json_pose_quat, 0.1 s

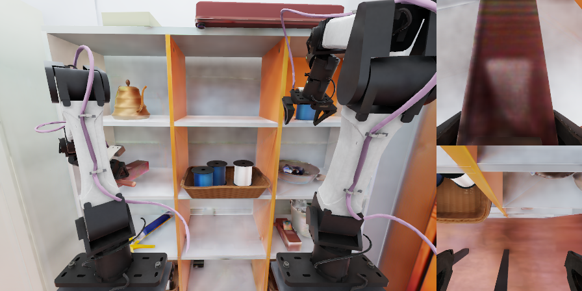R 279 -260 614, 47 3 -88, 0 -100 -3, 90. L 379 407 388, 75 -22 -62, -28 -96 -1, 64. Camera -299 13 676, 97 -1 -24, -1 -100 1
{"right": {"position": [0.279, -0.260, 0.614], "rotation": [0.014, -0.970, 0.002, -0.243], "gripper": 0.090}, "left": {"position": [0.379, 0.407, 0.388], "rotation": [0.059, 0.892, -0.131, 0.429], "gripper": 0.064}}

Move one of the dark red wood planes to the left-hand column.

{"left": {"position": [0.404, 0.407, 0.352], "rotation": [0.106, 0.900, -0.089, 0.415], "gripper": 0.023}}
